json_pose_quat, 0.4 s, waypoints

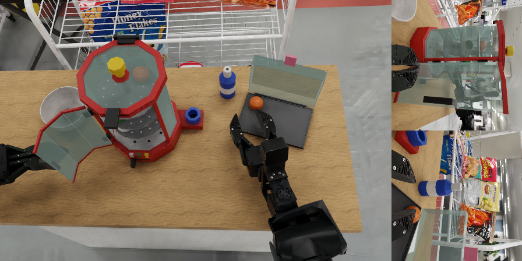R 573 -259 49, 95 23 -22, 23 -97 -1, 46. L 468 181 90, 27 -95 -16, -96 -27 0, 0. Camera 151 -204 851, 43 8 -90, 1 -100 -9
{"right": {"position": [0.573, -0.259, 0.049], "rotation": [0.076, -0.775, -0.087, -0.622], "gripper": 0.046}, "left": {"position": [0.468, 0.181, 0.090], "rotation": [0.392, 0.606, -0.460, 0.517], "gripper": 0.000}}

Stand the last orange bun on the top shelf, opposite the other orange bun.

{"right": {"position": [0.594, -0.294, 0.041], "rotation": [0.071, -0.775, -0.082, -0.623], "gripper": 0.049}, "left": {"position": [0.468, 0.181, 0.091], "rotation": [0.391, 0.606, -0.461, 0.517]}}
